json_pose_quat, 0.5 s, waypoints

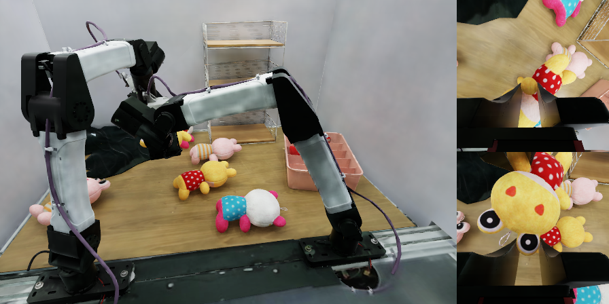R 276 125 172, 88 5 -47, 9 -99 7, 31. L 401 156 213, 49 5 -87, 51 -83 24, 25. Camera -367 36 533, 86 -13 -50, -15 -99 0
{"right": {"position": [0.276, 0.125, 0.172], "rotation": [0.007, 0.854, 0.059, 0.517], "gripper": 0.031}, "left": {"position": [0.401, 0.156, 0.213], "rotation": [0.052, 0.922, 0.291, 0.249], "gripper": 0.025}}

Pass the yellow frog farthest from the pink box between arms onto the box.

{"right": {"position": [0.276, 0.124, 0.180], "rotation": [0.001, 0.851, 0.054, 0.522], "gripper": 0.000}, "left": {"rotation": [0.052, 0.923, 0.292, 0.247], "gripper": 0.000}}
